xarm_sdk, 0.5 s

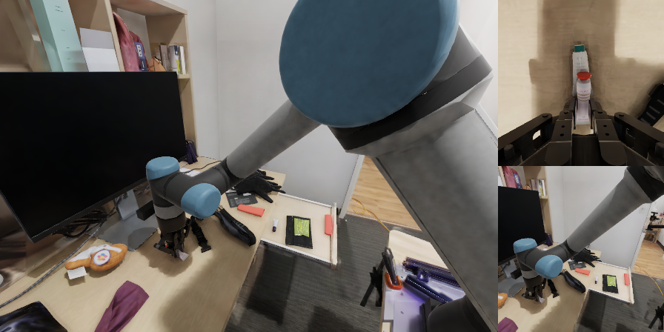R 671 138 25, 0 0 -100, 17 -99 0, 15. Camera 265 376 542, 49 -74 -46, -82 -57 4
arm.set_servo_cartesian([671.4, 138.0, 24.7, 180.0, 0.0, 9.9])
arm.set_gripper_position(147)

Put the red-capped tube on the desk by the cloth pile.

arm.set_servo_cartesian([671.7, 137.2, 44.3, 179.9, 0.1, 9.9])
arm.set_gripper_position(2)
